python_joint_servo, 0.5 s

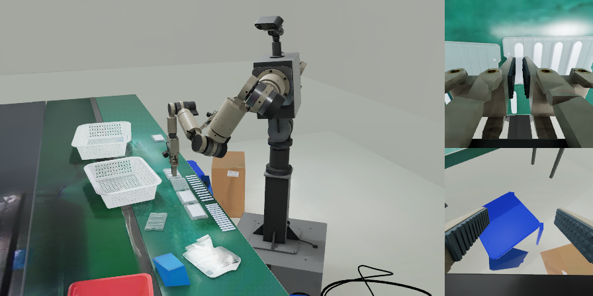R joints 118 -88 69 83 -10 -58 -153, 581 -437 14, 76 -2 -65, -3 -100 -1, 76. L joints -128 -88 136 -92 -26 113 -86, 471 316 28, 0 0 -100, 57 -82 0, 8. Base. Head 50 48. Camera -247 2048 832, 25 -91 -34, -96 -27 0
right.servo_j([2.066, -1.542, 1.209, 1.452, -0.176, -1.021, -2.678])
right.gripper.move(0.076)
left.servo_j([-2.227, -1.538, 2.371, -1.613, -0.447, 1.965, -1.494])
left.gripper.move(0.008)
base.move(0.000, 0.000, 0.000)
head.move(0.875, 0.840)

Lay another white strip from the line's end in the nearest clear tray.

left.servo_j([-2.224, -1.536, 2.371, -1.614, -0.445, 1.963, -1.493])
left.gripper.move(0.024)
head.move(0.873, 0.838)
